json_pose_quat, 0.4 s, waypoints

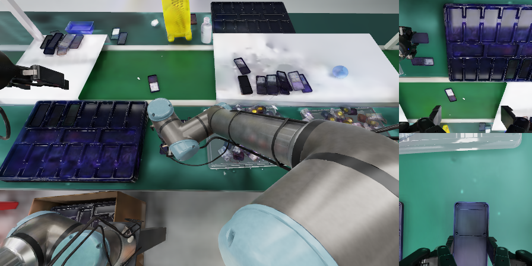R 377 117 29, 0 0 -100, -100 1 0, 52. L 374 370 436, 49 1 -87, -1 100 0, 88. Camera 77 2 762, 46 0 -89, 0 -100 0
{"right": {"position": [0.377, 0.117, 0.029], "rotation": [0.000, 0.704, -0.710, 0.001], "gripper": 0.052}, "left": {"position": [0.374, 0.370, 0.436], "rotation": [0.255, -0.005, 0.967, 0.002], "gripper": 0.088}}

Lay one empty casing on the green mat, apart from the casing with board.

{"right": {"position": [0.376, 0.118, 0.017], "rotation": [0.000, 0.705, -0.709, 0.000], "gripper": 0.012}}
